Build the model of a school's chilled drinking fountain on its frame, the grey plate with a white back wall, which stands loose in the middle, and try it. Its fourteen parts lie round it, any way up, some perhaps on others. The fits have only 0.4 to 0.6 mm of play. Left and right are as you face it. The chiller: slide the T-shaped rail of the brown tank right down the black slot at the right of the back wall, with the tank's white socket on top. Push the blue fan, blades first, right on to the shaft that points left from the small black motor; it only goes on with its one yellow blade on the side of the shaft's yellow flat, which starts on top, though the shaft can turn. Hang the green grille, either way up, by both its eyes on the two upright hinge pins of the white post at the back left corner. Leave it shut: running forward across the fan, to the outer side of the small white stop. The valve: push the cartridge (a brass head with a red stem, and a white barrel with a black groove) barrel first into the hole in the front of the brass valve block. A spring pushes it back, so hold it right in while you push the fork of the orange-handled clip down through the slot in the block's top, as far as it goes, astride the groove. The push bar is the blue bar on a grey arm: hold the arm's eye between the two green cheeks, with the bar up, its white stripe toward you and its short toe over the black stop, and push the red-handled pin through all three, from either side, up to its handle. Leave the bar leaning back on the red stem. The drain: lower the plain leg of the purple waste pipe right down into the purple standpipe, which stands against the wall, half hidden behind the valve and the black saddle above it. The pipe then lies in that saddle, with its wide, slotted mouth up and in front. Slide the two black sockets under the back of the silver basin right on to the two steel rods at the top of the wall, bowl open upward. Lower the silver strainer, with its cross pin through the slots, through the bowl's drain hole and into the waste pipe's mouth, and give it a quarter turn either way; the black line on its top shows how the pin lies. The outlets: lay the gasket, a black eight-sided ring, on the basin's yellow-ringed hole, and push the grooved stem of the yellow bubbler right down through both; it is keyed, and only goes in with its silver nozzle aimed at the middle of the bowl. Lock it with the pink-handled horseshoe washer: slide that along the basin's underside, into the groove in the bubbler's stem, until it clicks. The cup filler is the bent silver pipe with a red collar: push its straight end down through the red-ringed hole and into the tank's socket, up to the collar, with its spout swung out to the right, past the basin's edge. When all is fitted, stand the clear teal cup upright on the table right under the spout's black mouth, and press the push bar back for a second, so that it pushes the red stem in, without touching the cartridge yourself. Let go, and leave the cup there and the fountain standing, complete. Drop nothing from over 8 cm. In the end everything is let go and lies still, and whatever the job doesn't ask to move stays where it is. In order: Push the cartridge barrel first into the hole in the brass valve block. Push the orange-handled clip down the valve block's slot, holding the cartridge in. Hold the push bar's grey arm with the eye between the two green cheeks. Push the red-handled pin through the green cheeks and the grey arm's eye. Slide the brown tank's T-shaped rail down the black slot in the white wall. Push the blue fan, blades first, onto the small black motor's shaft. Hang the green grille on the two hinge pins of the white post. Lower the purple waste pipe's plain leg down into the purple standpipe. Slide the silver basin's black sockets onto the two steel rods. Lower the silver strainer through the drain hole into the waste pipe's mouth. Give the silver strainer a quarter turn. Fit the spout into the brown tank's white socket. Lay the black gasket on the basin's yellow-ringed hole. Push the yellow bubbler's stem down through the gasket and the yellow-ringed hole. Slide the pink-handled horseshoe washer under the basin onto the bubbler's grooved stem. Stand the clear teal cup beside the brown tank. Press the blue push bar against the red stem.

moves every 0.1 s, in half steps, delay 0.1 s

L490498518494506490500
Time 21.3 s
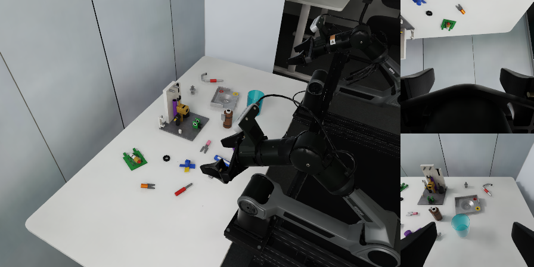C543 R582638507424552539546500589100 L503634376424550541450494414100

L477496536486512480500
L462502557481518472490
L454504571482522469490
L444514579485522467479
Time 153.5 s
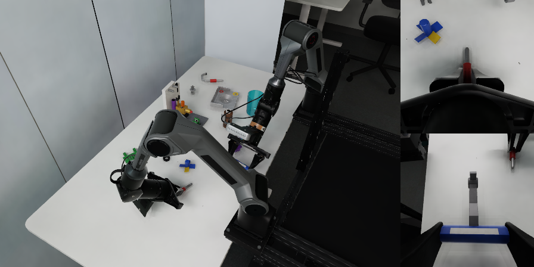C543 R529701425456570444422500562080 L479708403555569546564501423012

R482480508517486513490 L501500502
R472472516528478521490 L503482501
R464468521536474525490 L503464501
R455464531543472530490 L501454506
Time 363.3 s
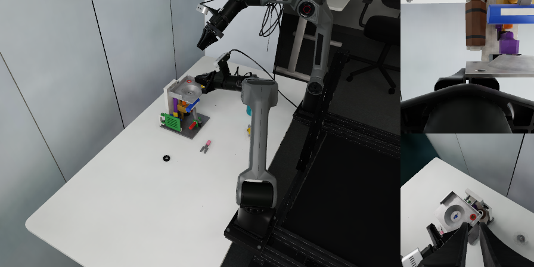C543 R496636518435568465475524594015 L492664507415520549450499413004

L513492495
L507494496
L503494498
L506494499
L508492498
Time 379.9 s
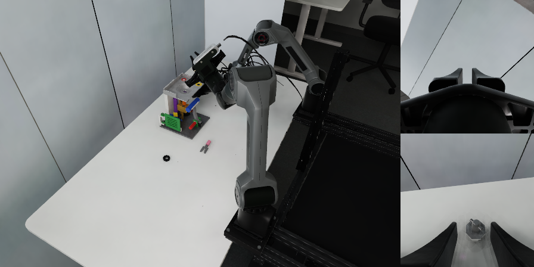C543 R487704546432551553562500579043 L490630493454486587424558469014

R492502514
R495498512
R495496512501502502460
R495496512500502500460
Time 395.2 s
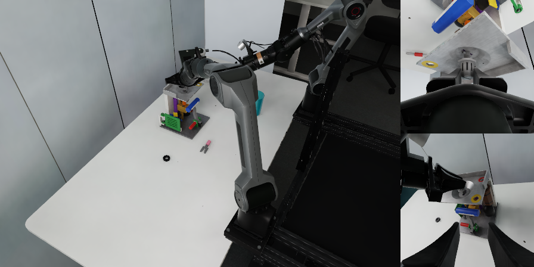C543 R518657500412547500518534592037 L480662497480571567404499472017

hold
L500508500
L498514501
L498522501
L497526499
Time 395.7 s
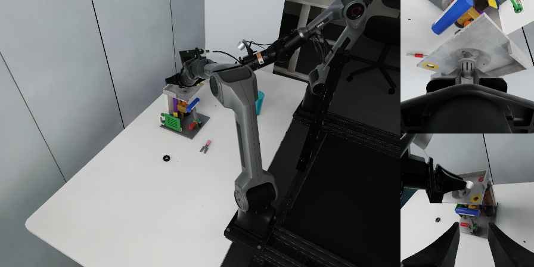C543 R518657500412547500518534592037 L481663497480571567404497473017

L497516499
L497506499
L499508498501500497490
L500516496497500495490
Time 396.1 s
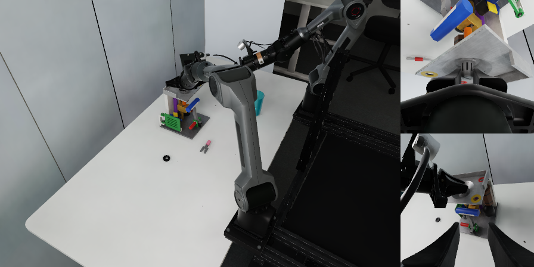C543 R518657500412547500518534592037 L481666497480571567403497474017

L501520495495500496490
L502524492494498494490
L500524493494498494490
L500522493494498494490
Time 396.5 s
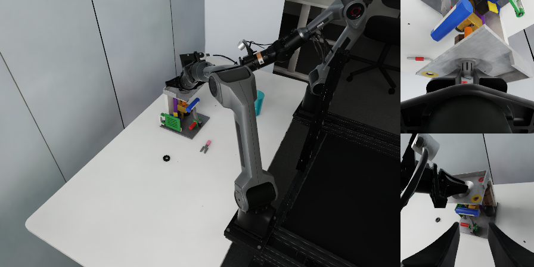C543 R518657500412547500518534592037 L481666497480571568403497475017

L500512496498498497490
L497500499501498497490
hold
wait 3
L500504500499504498490
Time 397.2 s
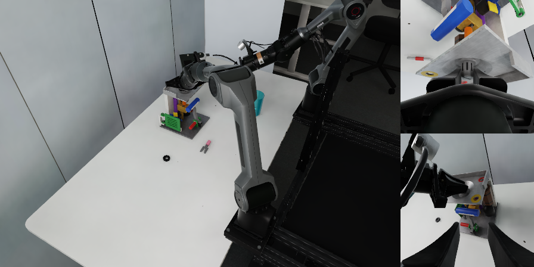C543 R518657500412547500518534592037 L481666497480571568403497475017

L503506501498510501490
L503506501498514501490
L503506501498516501490
L503506501497518499490
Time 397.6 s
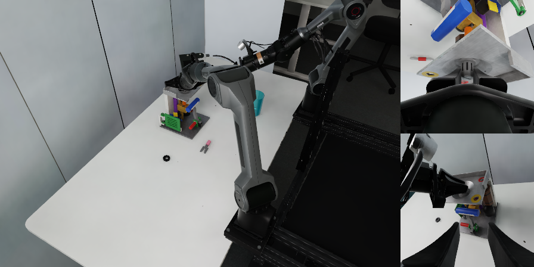C543 R518657500412547500518534592037 L481666497483571569402497479017

L505506501497518499490
L505506501497520499490
L505506501497520499490
L505506501497520499490
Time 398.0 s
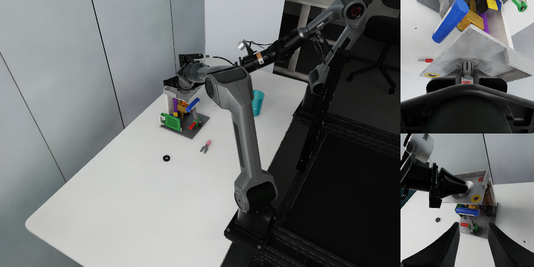C543 R518657500412547500518534592037 L481666497490571570401497488017

L505506501498520501490
L505504501498522501490
L505506501497522499490
L505506501497524499490
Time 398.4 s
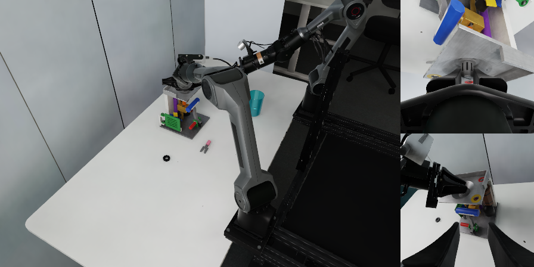C543 R518657500412547500518534592037 L481666497496571570400497497017

L507504500497524499490
L507506500498524501490
L507506500498522501490
L507504500497524499490
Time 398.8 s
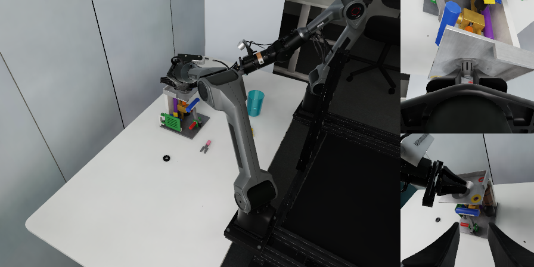C543 R518657500412547500518534592037 L481666497506571570401497511017

L507504500497524499490
L507504500499524498490
L507506500500522500490
L505504501500522500490
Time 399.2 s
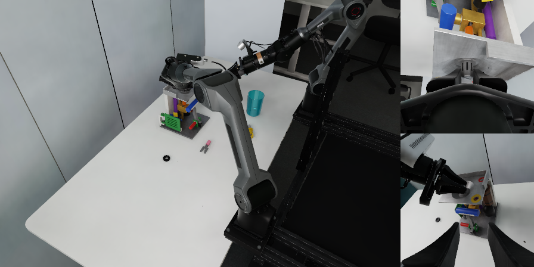C543 R518657500412547500518534592037 L482666497514572568403497523017

L504504500497522499490
L504504500497522499490
L504504500498522501490
L504504500499522503490
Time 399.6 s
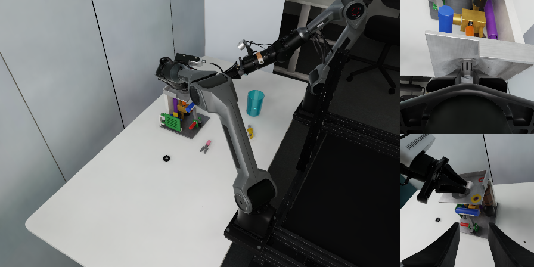C543 R518657500412547500518534592037 L482666497522571566406498533017

L504504500499522503490
L503504498499520503490
L503504498499520503490
L504504500499520503490
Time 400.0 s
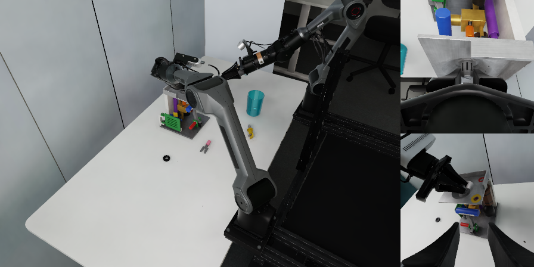C543 R518657500412547500518534592037 L482666497529571564410498543017

L502504499497520502490
L502504499497520502490
L502504499498518504490
L502504499499512503490
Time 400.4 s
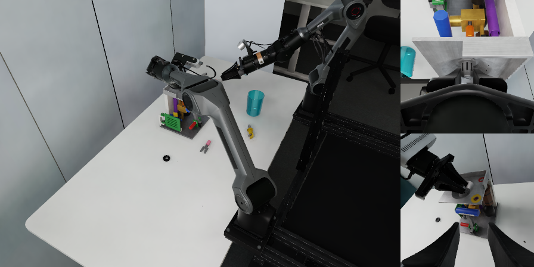C543 R518657500412547500518534592037 L482666497536572560415499552017

L502504499499508503490
L500504500
L502504499
L500504500
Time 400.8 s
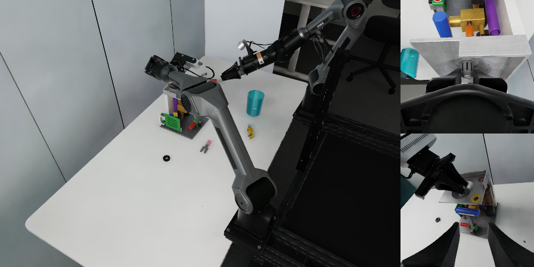C543 R518657500412547500518534592037 L483666497538572559417498555017

L500504500
hold
hold
hold
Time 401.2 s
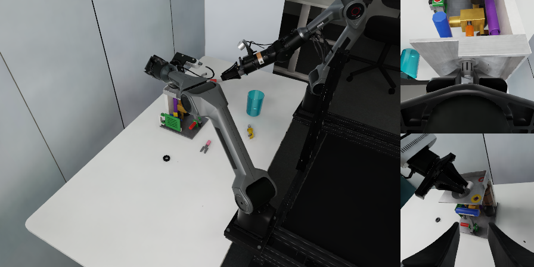C543 R518657500412547500518534592037 L483666497538572558417498556017

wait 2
L499500503500498500514
L499498503500498500510
L498498504500486500507
L500488504502476499500
L499484503503466498500
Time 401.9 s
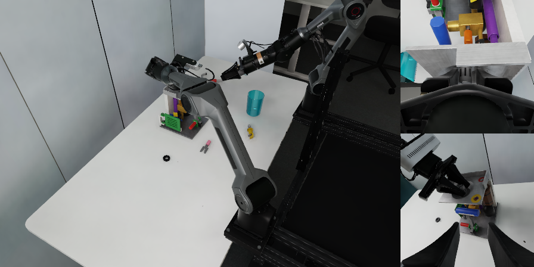C543 R518657500412547500518534592037 L482669497535573559416497554027

L499478503503462498500
L498478504504458495500
L498478504504456495500
L498478504506454494500
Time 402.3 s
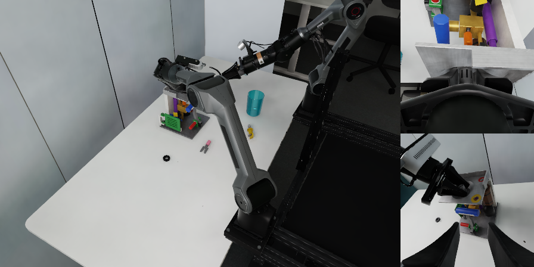C543 R518657500412547500518534592037 L482669497522574564407496536027

L497478502506454494500
L496478500504454495500
L497478499504454495500
L497478499505456497500
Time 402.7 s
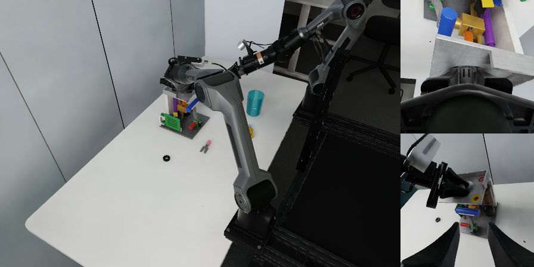C543 R518657500412547500518534592037 L481669498509573568401497516027

L496478498505456497500
L495478499505458497500
L495476499505460497500
L496478498505472497500
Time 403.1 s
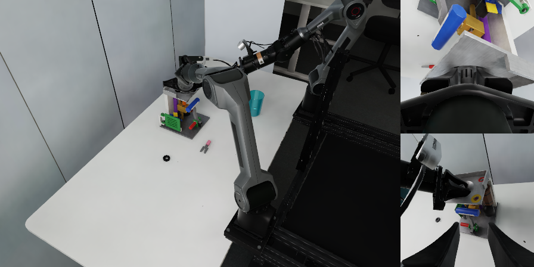C543 R518657500412547500518534592037 L481669498491573567401497490027

L498478497505484497500
L498478497504494500473
L498478497504496500473
L500480496503496498483
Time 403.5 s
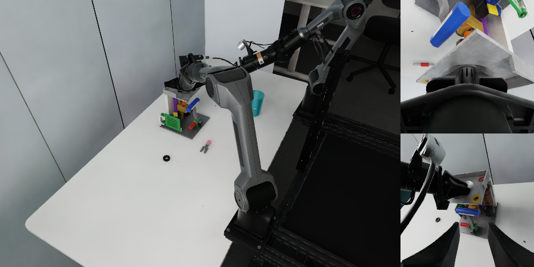C543 R518657500412547500518534592037 L481669498486573567402496483018

L499480498503496498484
L499482498503498498484
L499484498
L500486500
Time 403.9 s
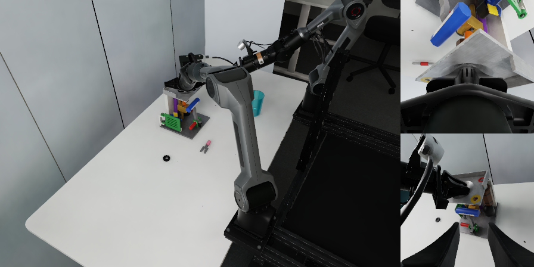C543 R518657500412547500518534592037 L481668498485573567402497481017

L500488500
L500488500
L500488500
L501492502
L501492502
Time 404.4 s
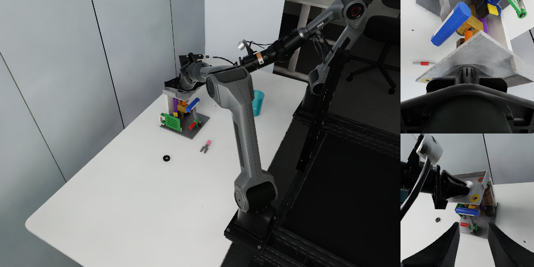C543 R518657500412547500518534592037 L481668498485573567402497481017

L501492502
L500492500
L501492502
L500494500
L500494500
L500494500
L500494500
L501494502
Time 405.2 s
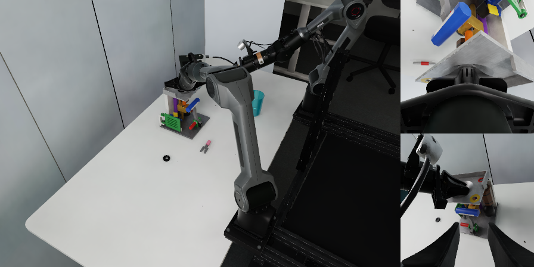C543 R518657500412547500518534592037 L481668497486573567402498481017

L499496503
L498496501
L497496502
L498502501500504500490
L502508499497512499490
L502506499497510499490
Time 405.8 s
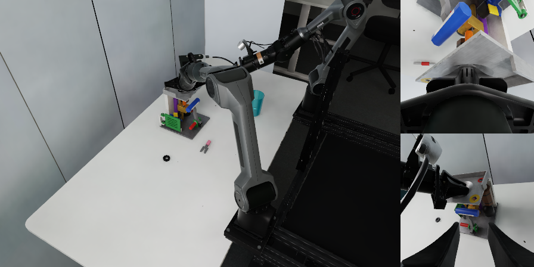C543 R518657500412547500518534592037 L481668497487573567402498482017

L503506501498512501490
L501506502500514500490
L502506503500518500490
L502506503498520501490
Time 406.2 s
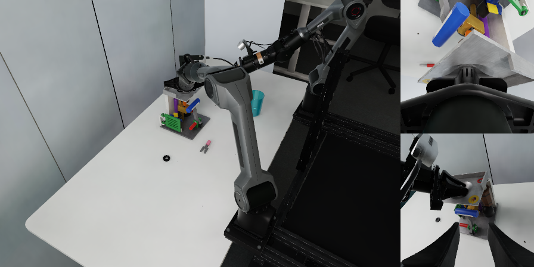C543 R518657500412547500518534592037 L481668497491573567401498490017

L502506503497522499490
L502506503499522498490
L502506503499522498490
L502506503500520500490
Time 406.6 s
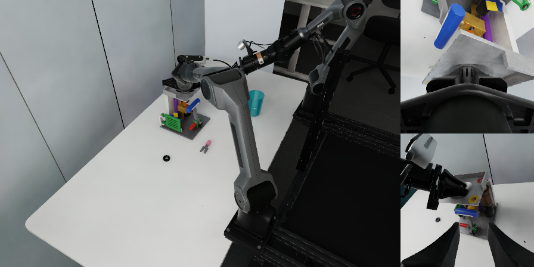C543 R518657500412547500518534592037 L482668497500574568400498502017

L502506503500520500490
L502504503499522498490
L502504503499522498490
L502506503499522498490
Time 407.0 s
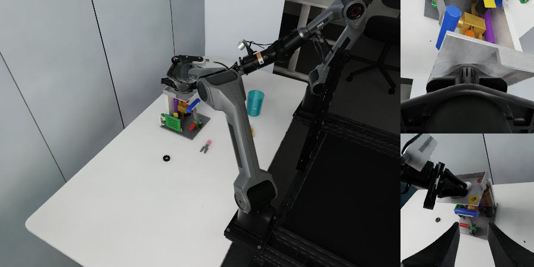C543 R518657500412547500518534592037 L482668497507574567401497514017

L502506503499522498490
L502504503499522498490
L502504503499520498490
L502504503501520497490
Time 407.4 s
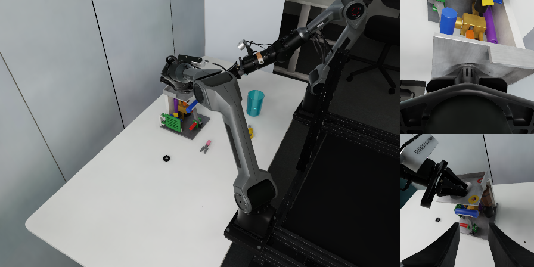C543 R518657500412547500518534592037 L483668497515575565403497526017

L502504503501520497490
L502504503501520497490
L500504504501520497490
L500504504501518497490
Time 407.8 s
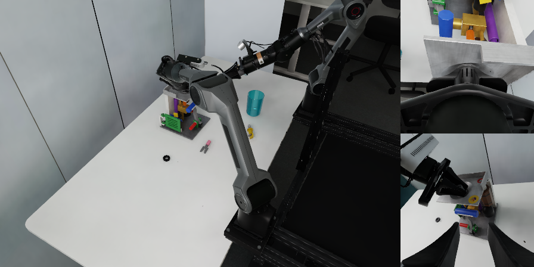C543 R518657500412547500518534592037 L483668497522575562407498536017

L500504504501518497490
L500504504501518497490
L499504503502518499490
L499504503502518499490
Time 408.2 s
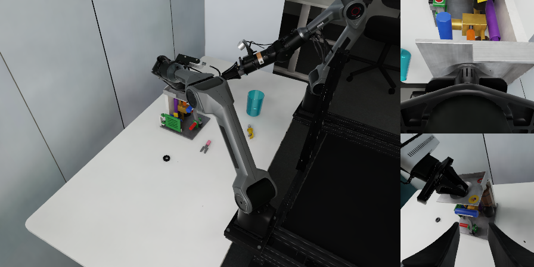C543 R518657500412547500518534592037 L483668497529575560411499545017

L499504503502512499490
L498504504502506499490
L498504504
L496504505
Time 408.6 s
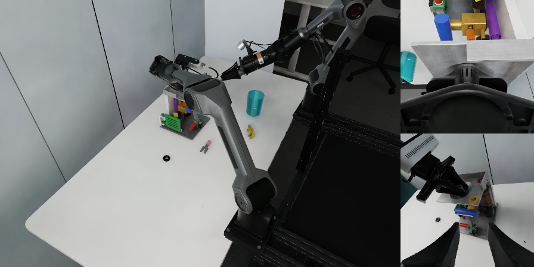C543 R518657500412547500518534592037 L483668496533575558414498551017

L497504506
L498504504
L498504504
L498504504
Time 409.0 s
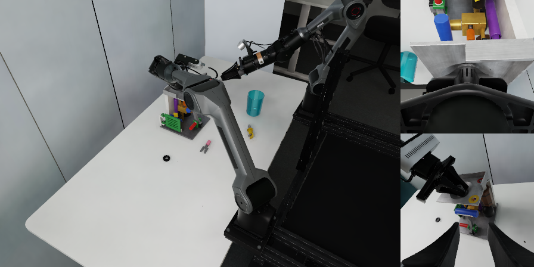C543 R518657500412547500518534592037 L483668497534575557415498552017

L499504503
L498504501
hold
hold
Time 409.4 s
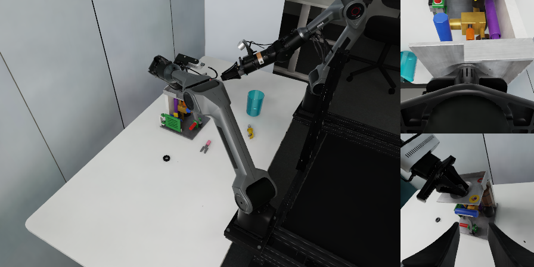C543 R518657500412547500518534592037 L483668497534574558415498552017

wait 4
L501506502500500500514
L503508501498500501510
L503508501498500501507
L506516494495502499500
L508526490492504498500
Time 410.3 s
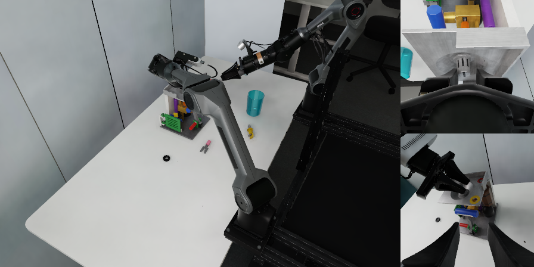C543 R518657500412547500518534592037 L482665499532572561414495551027

L510528489492504498500
L511530487489504497500
L509530488491504496500
L507528489492502498500
L506524490492502498500
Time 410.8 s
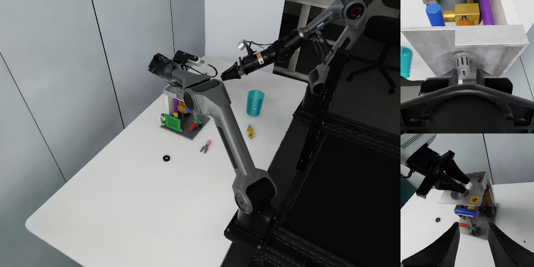C543 R518657500412547500518534592037 L483665499533572561414496551027

L502518492
L501510495
hold
L502496499
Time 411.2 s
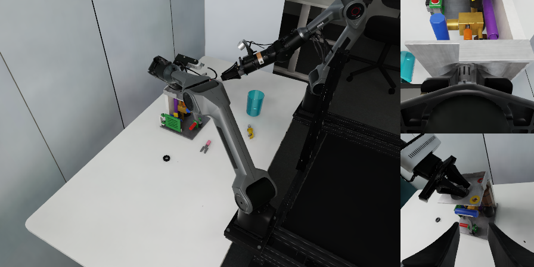C543 R518657500412547500518534592037 L483668497533574558415498552027

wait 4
R496510533509506492500 L493486492502500503500
R491520563520512483500 L485476483
R488530590529516474500 L481464476
R488530607532516467500 L477456469
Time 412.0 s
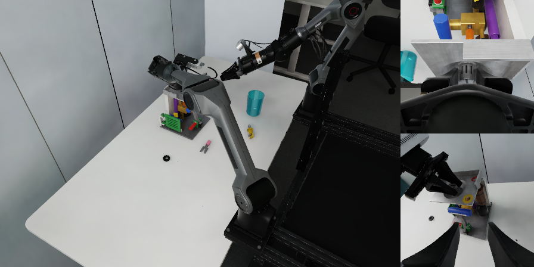C543 R517659504414551505522527594037 L483667496534574558414498552027

R494532608528514465500 L481450467499498503500
R499534605525512464500 L487446466497492502500
R504534597523508464500 L496438461494482501500
R505534592521504465500 L502432455490474499500
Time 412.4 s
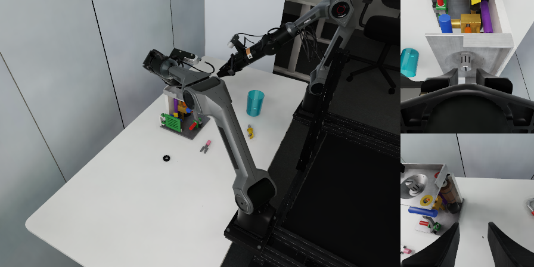C543 R516665521427565519532509594037 L480659491531575558413498549027

R504532586518500464500 L506436450488466500500
R505532583514498464500 L506440448488462500500
R505530576508496465500 L506458443488458500500
R505530571501496467500 L510468446489458502500
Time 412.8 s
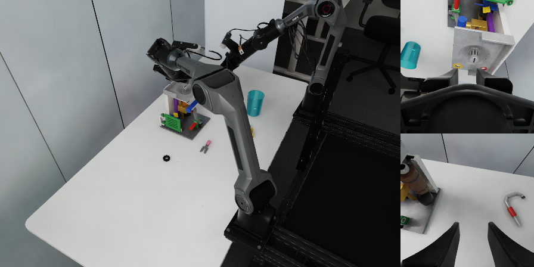C543 R517672534441576526532493594037 L481649481522579557406503533027

R503528565499494470500 L512484445490458503500
R502528563497492471500 L512492445492460502500
R500526560495492475500 L512502445495462503500
R499526558493490476500 L512508445496464505500
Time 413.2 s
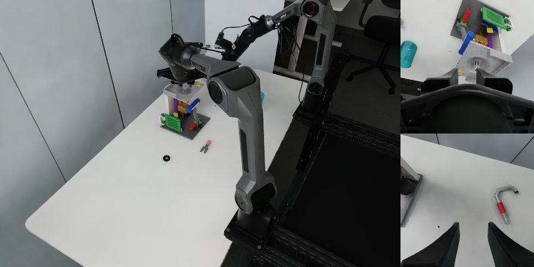C543 R517677544454586523526488596037 L484647470510584553401505511027

R499526558492488479495 L512512442499466505500
R499526558491488480495 L514516441500468507500
R498526557488488484500 L515520438501470509500
R498526557487486486500 L516522437502472508500
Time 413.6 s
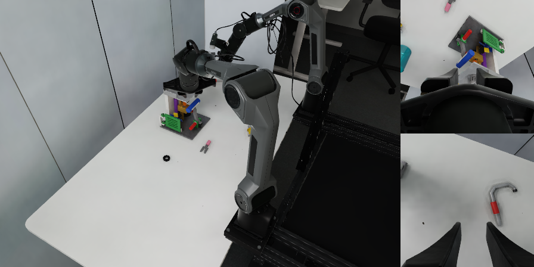C543 R516683553463592517518490598033 L488650458499586551400504492027

R499528554486484487500 L517524434502474508500
R499528554487484489500 L519526433504476507500
R502532555487484489500 L521528432505478509500
R502534555486484492500 L521528430507478508500
